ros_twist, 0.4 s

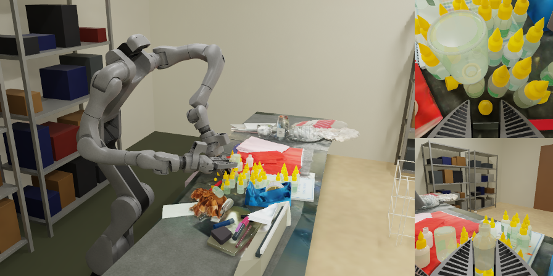R 529 -96 136, 73 67 -17, 68 -74 0, 29. L 482 -16 24, 49 -9 -87, -19 -98 -1, 39. Camera 979 -1666 850, -32 88 -34, 94 34 0

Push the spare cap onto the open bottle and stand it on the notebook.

right_twist: {linear: {x: 0.000, y: 0.000, z: 0.000}, angular: {x: 0.00, y: 0.00, z: 0.00}}
right_gripper: {position: 0.000}
left_twist: {linear: {x: -0.001, y: 0.001, z: -0.003}, angular: {x: 0.00, y: 0.00, z: 0.00}}
left_gripper: {position: 0.040}
